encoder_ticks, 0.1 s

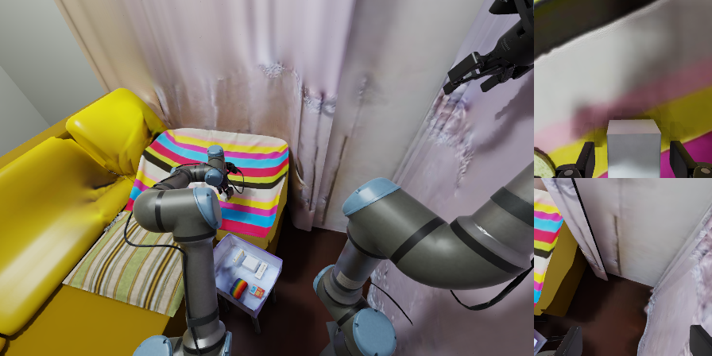R joints 24 -87 25 -39 -65 -63, 365 -525 729, 48 -1 -87, -2 -100 0, 88. L joints -91 -133 -75 -62 91 43, 731 163 27, 0 0 -100, -70 -72 1, 65. Camera -111 -17 977, 70 -5 -71, -10 -99 -3
2317,1056,2327,1608,1311,1328,88,1009,534,1191,1341,3087,2538,65

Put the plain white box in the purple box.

2317,1056,2327,1608,1311,1328,88,1010,534,1185,1347,3087,2532,37
